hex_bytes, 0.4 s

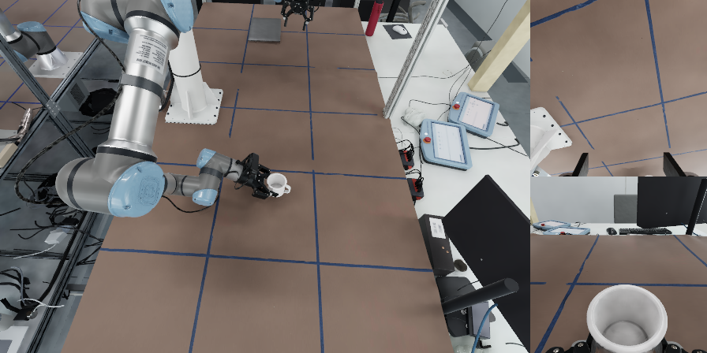R 53 931 604, 86 51 -5, -6 0 -100, 68. L 144 673 1335, -18 87 -46, 93 0 -36, 88. Camera 994, 1 82 58, 100 -1 0

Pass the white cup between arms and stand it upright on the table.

6D57FB8B1800800800AF1800800800800800800000
